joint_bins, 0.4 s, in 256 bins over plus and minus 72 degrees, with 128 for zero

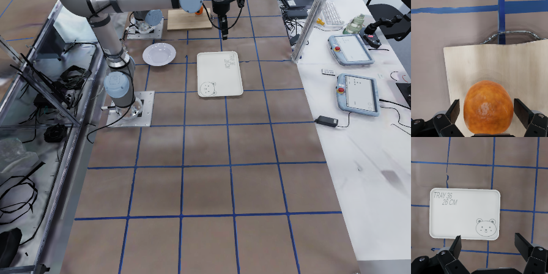R joints 93 -90 88 -97 -89 -2, 528 -205 362, 13 3 -99, 9 -100 -1, 82. L joints -51 -94 -133 -44 91 40, 393 516 50, -1 0 -100, -3 -100 1, 82. Camera 445 -1095 1003, -1 47 -88, 100 -1 -2

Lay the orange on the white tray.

128 128 128 128 128 128 255 128 128 128 128 128 128 255
